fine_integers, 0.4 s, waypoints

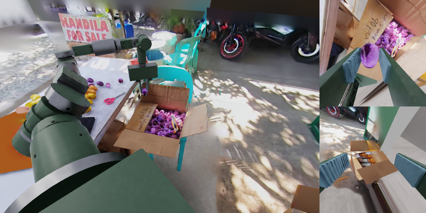R 475 -412 -73, 94 -2 -35, 9 -95 30, 86. L 509 696 79, -1 0 -100, 93 -38 0, 32. Base. Head 52 40. Camera 114 47 576, 47 60 -64, 78 -62 0
47547,-41231,-7277,23996,3725,16610,8594,50874,69557,7871,-26050,-17535,93,3202,0,0,0,9067,6975

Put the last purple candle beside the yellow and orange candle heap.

47553,-41224,-7277,23991,3724,16615,8594,43980,80811,9507,-26123,-17537,64,0,0,0,1,9067,6975
